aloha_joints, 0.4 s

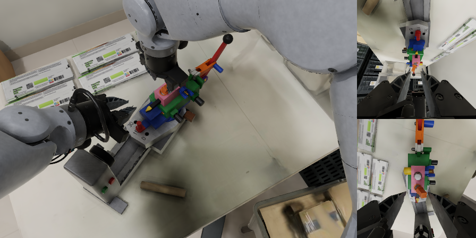R joints 38 -87 -74 -76 -106 -1 -55, 493 -131 204, 1 0 -100, -96 -28 -1, 51. L joints -40 -74 70 -104 63 18 20, 458 -38 240, 27 -76 -59, 94 34 0, 23. Camera 117 23 809, 41 -21 -89, -47 -89 0
[-0.700, -1.295, 1.215, -1.812, 1.099, 0.321, 0.351, 0.28, 0.663, -1.512, -1.295, -1.324, -1.857, -0.021, -0.952, 0.61]

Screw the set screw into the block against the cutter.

[-0.700, -1.295, 1.215, -1.812, 1.099, 0.321, 0.351, 0.28, 0.660, -1.513, -1.295, -1.324, -1.857, -0.019, -0.949, 0.36]
